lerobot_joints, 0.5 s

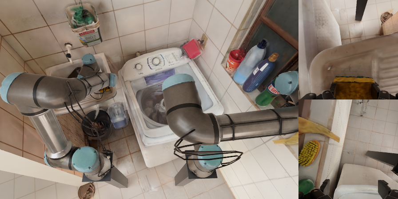R joints 3 -113 109 -86 -90 -117, 152 -616 228, 0 0 -100, -51 86 0, 88. L joints 79 -71 115 -135 -93 -22, 538 318 -59, 1 -5 -100, -19 98 -5, 63. Camera -189 -21 962, 52 1 -85, -2 -100 -2
{"right_j1.pos": 3.3, "right_j2.pos": -113.3, "right_j3.pos": 109.2, "right_j4.pos": -86.1, "right_j5.pos": -90.2, "right_j6.pos": -116.6, "right_grip.pos": 100, "left_j1.pos": 79.0, "left_j2.pos": -70.9, "left_j3.pos": 114.8, "left_j4.pos": -135.1, "left_j5.pos": -93.1, "left_j6.pos": -21.9, "left_grip.pos": 72}

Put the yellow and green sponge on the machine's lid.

{"right_j1.pos": 3.3, "right_j2.pos": -113.3, "right_j3.pos": 109.2, "right_j4.pos": -86.1, "right_j5.pos": -90.2, "right_j6.pos": -116.6, "right_grip.pos": 100, "left_j1.pos": 79.0, "left_j2.pos": -74.9, "left_j3.pos": 112.4, "left_j4.pos": -128.9, "left_j5.pos": -93.0, "left_j6.pos": -21.8, "left_grip.pos": 27}
